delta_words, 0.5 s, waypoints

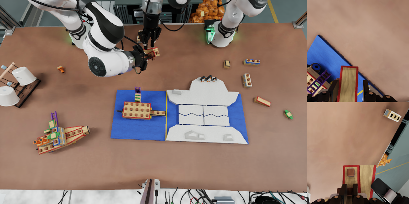R -48 668 494, 43 68 60, -30 -52 80, 13. L -36 664 558, -11 94 -33, 77 29 57, 41. Camera 936, -2 94 33, 100 2 0

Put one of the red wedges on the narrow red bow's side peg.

R right 1 up 3 tipnear 2 ccw 2 tipright 3 close 13 L up 13 away 6 tipaway 0 open 1
